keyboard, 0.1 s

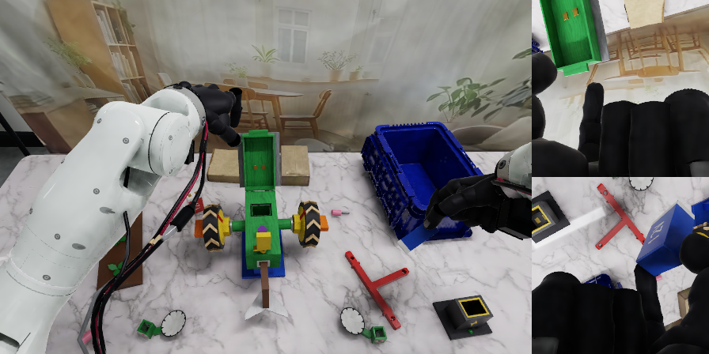R 282 460 319, -77 62 -15, -48 -73 -49, 34, tips -19 -134 199, -8 -173 193, -30 -137 94, -13 -136 82, 2 -128 80. L -64 396 482, 47 88 8, -15 -1 99, 38, tips -39 142 188, -27 181 184, -29 139 86, -18 136 76, 1 130 70. Camera 715, 0 73 68, 100 0 0

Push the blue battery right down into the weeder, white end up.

R> a11 r6 w5 k1 j3 x9 L> d11 r10 s5 i1 e1 l1 z4
